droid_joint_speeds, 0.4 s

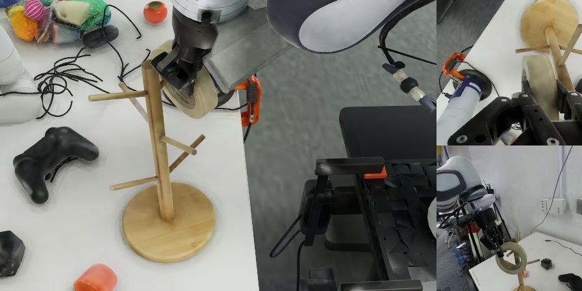R joints -25 -25 21 -148 -10 133 51, 430 -75 327, 11 -29 -95, 77 63 -11, 28. Camera 418 496 806, -2 -68 -73, -100 3 0

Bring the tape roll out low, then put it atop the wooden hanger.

[0.00, 0.00, 0.00, 0.00, 0.00, 0.00, 0.00, 1.00]
